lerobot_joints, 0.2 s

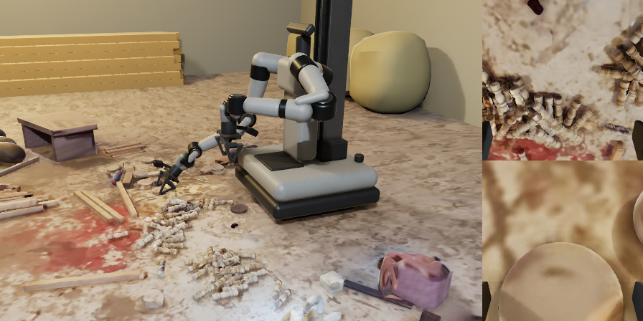R joints -6 6 12 -58 -4 20 -13, 553 -299 19, 69 0 -72, 1 -100 1, 89. L joints -29 65 -27 -125 -25 -53 -91, 364 189 323, 3 2 -100, -2 100 2, 90. Camera 833 1718 890, -30 -89 -34, -95 32 0
{"right_j1.pos": -6.5, "right_j2.pos": 5.8, "right_j3.pos": 12.1, "right_j4.pos": -58.4, "right_j5.pos": -4.0, "right_j6.pos": 19.7, "right_j7.pos": -13.2, "right_grip.pos": 99, "left_j1.pos": -29.2, "left_j2.pos": 65.4, "left_j3.pos": -27.3, "left_j4.pos": -125.5, "left_j5.pos": -25.3, "left_j6.pos": -53.3, "left_j7.pos": -91.5, "left_grip.pos": 100}

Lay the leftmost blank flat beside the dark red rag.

{"right_j1.pos": -6.2, "right_j2.pos": 5.8, "right_j3.pos": 12.1, "right_j4.pos": -58.4, "right_j5.pos": -3.9, "right_j6.pos": 19.5, "right_j7.pos": -13.5, "right_grip.pos": 62, "left_j1.pos": -29.2, "left_j2.pos": 65.4, "left_j3.pos": -27.3, "left_j4.pos": -125.5, "left_j5.pos": -25.3, "left_j6.pos": -53.3, "left_j7.pos": -91.5, "left_grip.pos": 99}
